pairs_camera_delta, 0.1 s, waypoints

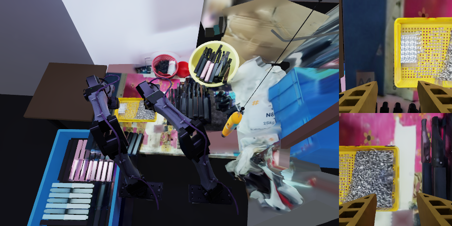R -78 -50 1014, -1 -3 100, 100 -2 1, 44. L -318 -42 1016, 0 16 99, 100 -1 0, 44. Camera 1003, 0 -47 -88

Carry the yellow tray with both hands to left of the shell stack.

R: position x=+2 y=+4 z=+5 rotation rx=-0.6 ry=+0.5 rz=-0.2 grip=+1 | L: position x=-1 y=-1 z=+0 rotation rx=-0.1 ry=+0.0 rz=+0.0 grip=+1
